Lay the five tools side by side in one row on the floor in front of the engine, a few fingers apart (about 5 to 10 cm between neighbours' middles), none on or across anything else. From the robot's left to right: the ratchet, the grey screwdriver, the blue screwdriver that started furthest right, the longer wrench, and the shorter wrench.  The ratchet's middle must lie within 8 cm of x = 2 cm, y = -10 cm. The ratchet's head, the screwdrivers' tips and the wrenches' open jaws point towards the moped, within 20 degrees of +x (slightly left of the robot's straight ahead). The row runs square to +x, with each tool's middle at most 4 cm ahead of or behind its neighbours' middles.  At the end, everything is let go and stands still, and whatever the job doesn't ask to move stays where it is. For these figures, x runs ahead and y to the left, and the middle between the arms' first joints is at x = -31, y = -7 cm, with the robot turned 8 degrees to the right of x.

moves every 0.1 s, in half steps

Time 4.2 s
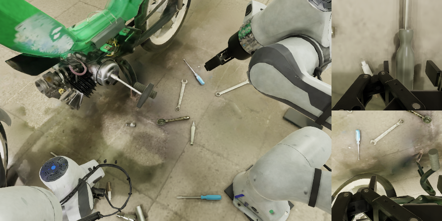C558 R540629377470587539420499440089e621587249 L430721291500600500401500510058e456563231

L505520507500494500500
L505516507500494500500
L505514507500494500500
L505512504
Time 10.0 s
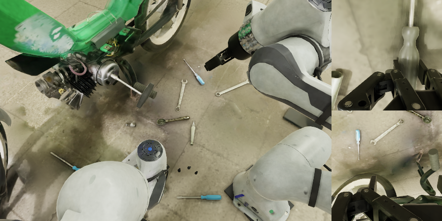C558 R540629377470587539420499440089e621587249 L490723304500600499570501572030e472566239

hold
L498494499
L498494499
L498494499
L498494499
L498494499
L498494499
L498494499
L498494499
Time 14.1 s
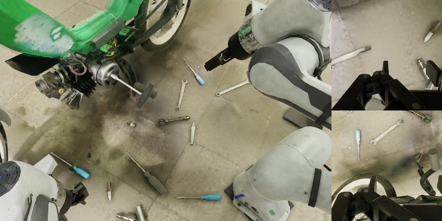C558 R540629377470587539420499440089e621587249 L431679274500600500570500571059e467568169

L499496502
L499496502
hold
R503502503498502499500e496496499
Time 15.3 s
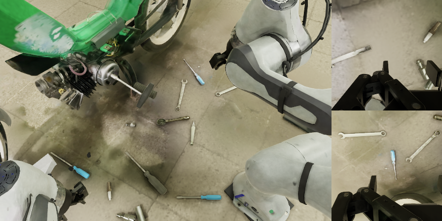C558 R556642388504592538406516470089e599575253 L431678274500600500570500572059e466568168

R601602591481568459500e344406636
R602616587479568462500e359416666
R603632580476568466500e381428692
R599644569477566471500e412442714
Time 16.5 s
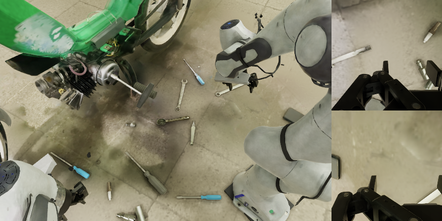C558 R588704402534592483420538546089e589564325 L431678274500600500570500572059e466568168

R468578559510562539500e688574592
R466550571513560541500e687580561
R466524578516558541500e679582533
R470502581518556538500e663580511
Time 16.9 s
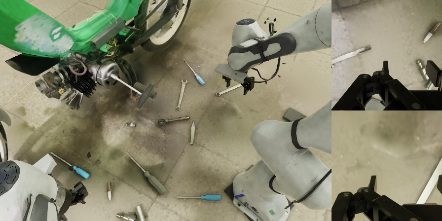C558 R585711410511598482432521570089e612573334 L431678274500600500570500572059e466568168

R479484581520554536500e647576493
R488472575519548531500e627570482
R495468567517542527500e606562477
R497468554514532521500e583550477
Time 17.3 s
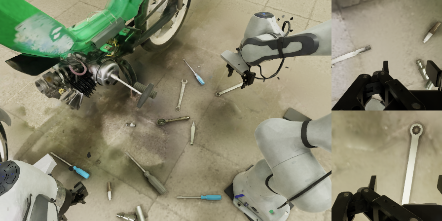C558 R585708421494599489448506585089e629581333 L431678274500600500570500572059e466568168

R494476539510522516500e558538482
R492484522508514509500e537526489
R490490512505508504500
R489494507503506503500
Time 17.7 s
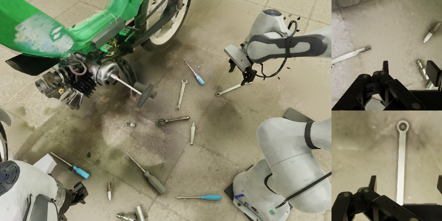C558 R585706424488599493454501589089e634585331 L431678274500600500570500572059e466568168

R491494505
R493494505
R495494503
R497496503
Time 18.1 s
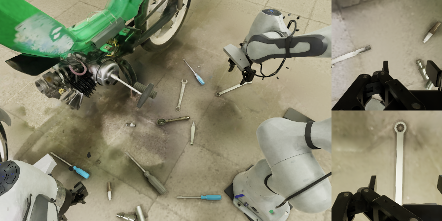C558 R585706424488599493455501589089e634585331 L431678274500600500570500572059e466568168

hold
hold
hold
hold
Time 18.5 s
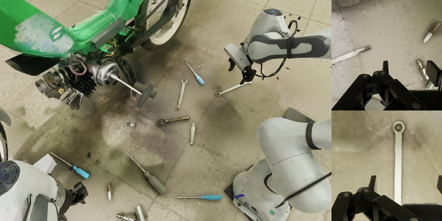C558 R585706425487599494456499590089e636586331 L431678274500600500570500572059e466568168

hold
hold
hold
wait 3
R501510496500498497490
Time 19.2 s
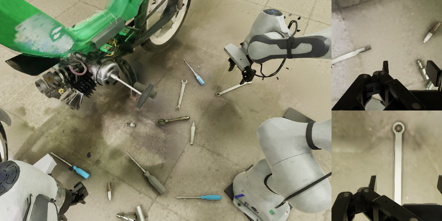C558 R584706425487599494456499590089e636587331 L431678274500600500570500572059e466568168

R498518496500498497490
R498534496500500497473
R495550496500500500482
R493562499500500500471
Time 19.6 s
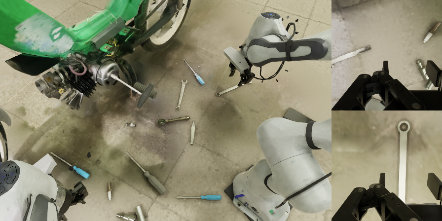C558 R585709423489599493455501589063e636587332 L431678274500600500570500572059e466568168

R487568503500500503485
R485564506502500504484
R485558509502500504494
R487546510
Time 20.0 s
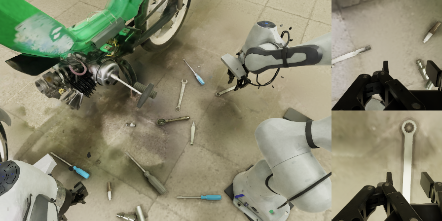C558 R584718422489599493455501589046e637590335 L431678274500600500570500572059e466568168

R491538511
R494532513
R496526515
R495526516
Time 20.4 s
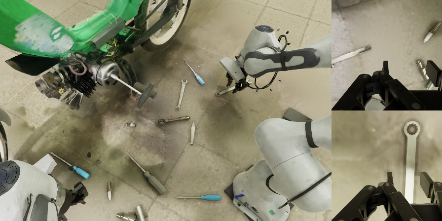C558 R584722421488599492455501589045e638592337 L431679274500600500570500572059e466568168

R495524516
R496524517
R496522517
R498520519
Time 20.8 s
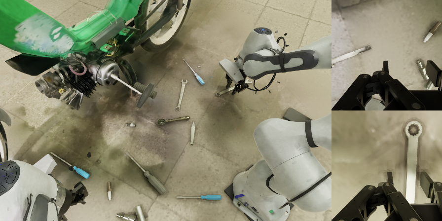C558 R583724421488599492455501589045e638593338 L431679274500600500570500572059e466568168

R498516519
R498514519
R499512517
R499510517
R499510517
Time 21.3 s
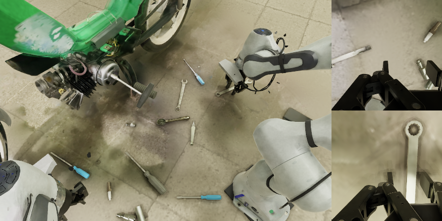C558 R583725421488599493455501589045e638594339 L431679274500600500570500572059e466568168

R499508517
R499508514
R498506509
R499504504
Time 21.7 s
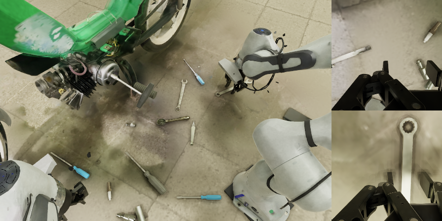C558 R583725423488599494455500589045e637594340 L431679274500600500570500572059e466568169

R500504500
R500504497
R500504497
R500504497
R500504497
R500504497
R500504497
R500504497
R500504497
R500498497
R500492497
R501492496
R501492496
R501492496
R501492496
R501492496
R501492496
R501492496
R501492496
R500492497
R498492496
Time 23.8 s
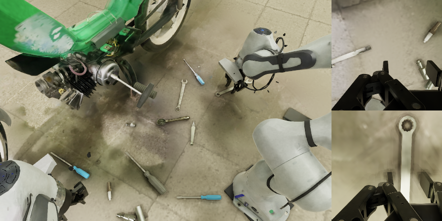C558 R583725424488599494455500589045e637594340 L431679274500600500570500572059e466568169

R497492495
R498494493
R499498494
R502500494
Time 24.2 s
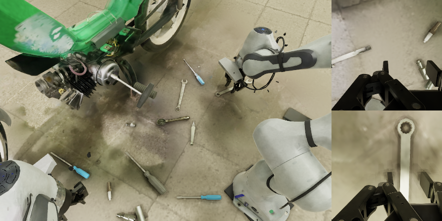C558 R583724423487599494455500590045e637594339 L431679274500600500570500572059e466568169

R503500497
hold
hold
hold
R503498500501500498460
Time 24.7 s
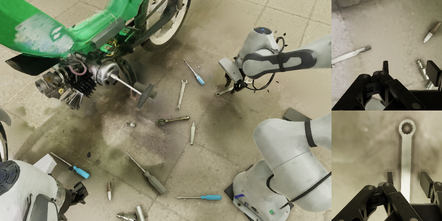C558 R583724423487599494455500590045e638594339 L431679274500600500570500572059e466568169

R503498500501500498460
R503498500501500498460
R503498500501500498470
R503490500501500498486
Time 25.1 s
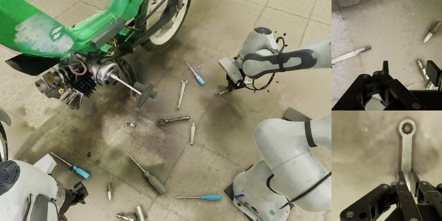C558 R583724423487599494455500590014e638594339 L431679274500600500570500572059e466568169

R502484501501500498487
R503464500501500498487
R504448501501498498487
R508422496500496497490
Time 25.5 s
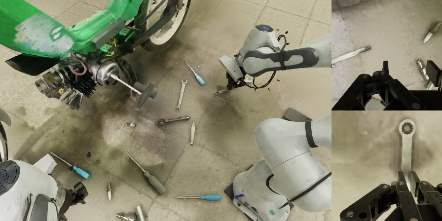C558 R582720423485599494456499590014e638593337 L431679274500600500570500572059e466568169

R511406493501492496490
R491418467501478493490
R471436443501466493490
R440466408501448493490
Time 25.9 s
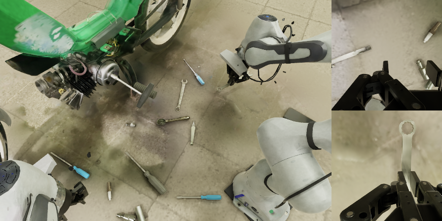C558 R578708419486599492445499583014e637587331 L431679274500600500570500572059e466568169

R418484388501436496490
R408494378503430497490
R408496378504426495490
R412494383507424495490
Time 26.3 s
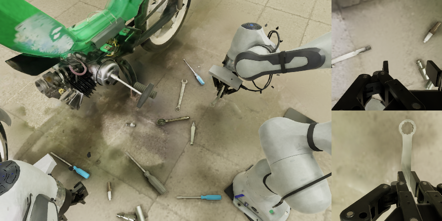C558 R562707398489598486419500559014e636584327 L431679274500600500570500572059e466568169

R413494389508424493490
R410494395509422495490
R408492398510422498490
R402492401508422499490
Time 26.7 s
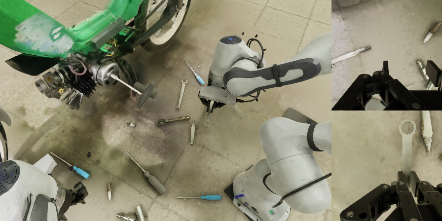C558 R548707377497598483403501523014e633582327 L431679274500600500570500572059e466568169

R396492403510422500490
R387490404509422502490
R382490405507422503490
R379488405507422503490
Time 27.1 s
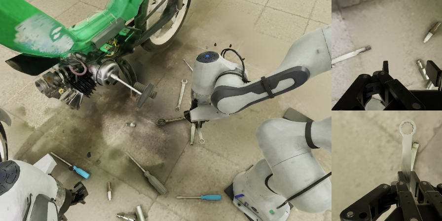C558 R533707357504598483401501483014e627581334 L431679274500600500570500572059e466568169

R376486405506420505490
R374486404506420505490
R373486403505422507490
R385504420505432507490
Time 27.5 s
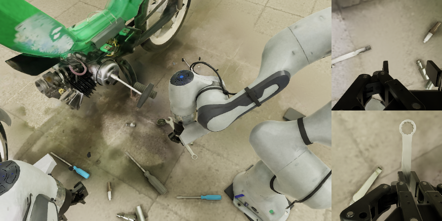C558 R518707338510599486416501446014e614581345 L431679274500600500570500572059e466568169

R395522439505442507490
R420552474505460507490
R438576501507476508490e387510548
R454576522508488506490e409512537
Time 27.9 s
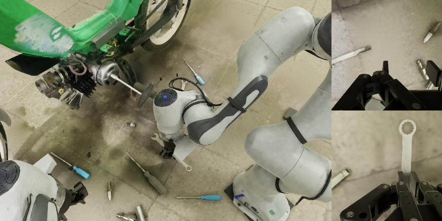C558 R510714328512598487429499429014e599582353 L431679274500600500570500572059e466568169

R463566530508494506490
R463546530508498506490
R463532527509502508490
R464522522509502508490
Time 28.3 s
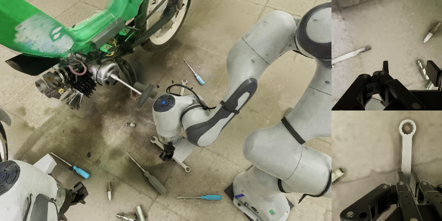C558 R510722330513598487431499428014e593584357 L431679274500600500570500572059e466568169

R465516518509502508490
R466510516508502506490
R468506518508502506490
R468504518508502506490
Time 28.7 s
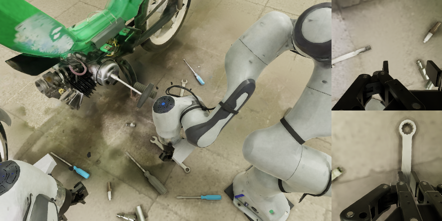C558 R510723330513598487431500427014e591584357 L431679274500600500570500572059e466568169

R469504516508502506490
R469504516508502506490
R474502513506502505490
R482500509
